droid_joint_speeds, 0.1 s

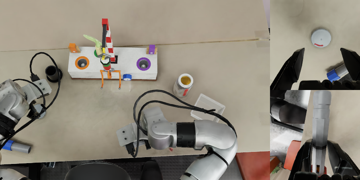R joints -76 -54 73 -39 18 68 69, 183 -89 66, -17 5 -98, 95 28 -14, 25. L joints -71 75 -70 7 -16 56 -70, 277 280 60, -1 0 -100, -82 -58 1, 66. Camera 79 -54 924, 29 0 -96, 1 -100 0

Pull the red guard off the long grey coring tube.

[0.57, -0.57, -0.70, -0.03, 0.36, -0.91, -0.03, 1.00, 0.50, 0.40, 0.63, -0.68, -0.78, -0.08, 0.52, 0.21]
